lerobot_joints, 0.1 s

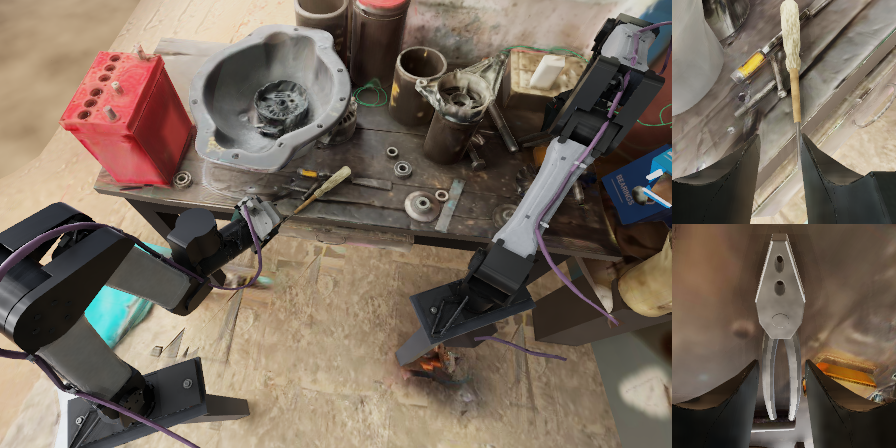R joints -51 147 136 -76 6 38, 312 -678 25, -5 -9 -99, -100 -3 5, 34. L joints -47 106 22 72 16 25, 266 7 55, 47 -86 -19, -85 -38 -37, 29. Camera -115 0 702, 44 -14 -89, -29 -96 0
{"right_j1.pos": -51.4, "right_j2.pos": 147.1, "right_j3.pos": 135.8, "right_j4.pos": -76.3, "right_j5.pos": 5.8, "right_j6.pos": 38.1, "right_grip.pos": 39, "left_j1.pos": -46.5, "left_j2.pos": 106.0, "left_j3.pos": 22.0, "left_j4.pos": 72.1, "left_j5.pos": 16.4, "left_j6.pos": 25.2, "left_grip.pos": 34}

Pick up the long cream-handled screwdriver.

{"right_j1.pos": -51.0, "right_j2.pos": 142.2, "right_j3.pos": 137.3, "right_j4.pos": -76.5, "right_j5.pos": 5.9, "right_j6.pos": 38.5, "right_grip.pos": 0, "left_j1.pos": -46.5, "left_j2.pos": 105.9, "left_j3.pos": 21.9, "left_j4.pos": 72.5, "left_j5.pos": 16.4, "left_j6.pos": 25.2, "left_grip.pos": 35}
